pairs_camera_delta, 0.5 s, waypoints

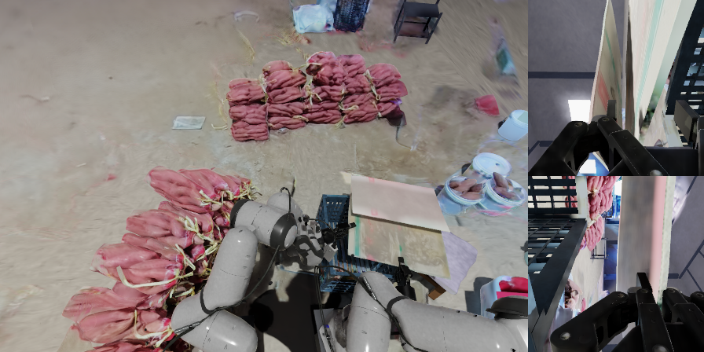R 612 379 1094, 17 -80 57, -2 -58 -81, 8. L 429 253 1185, 95 -25 17, 2 61 79, 62. Camera 1508, -1 -62 -79

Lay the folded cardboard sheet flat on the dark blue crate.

R: position x=+0 y=+0 z=-1 grip=-8 | L: position x=+8 y=-1 z=-1 rotation rx=-0.1 ry=-0.3 rz=+0.3 grip=-62
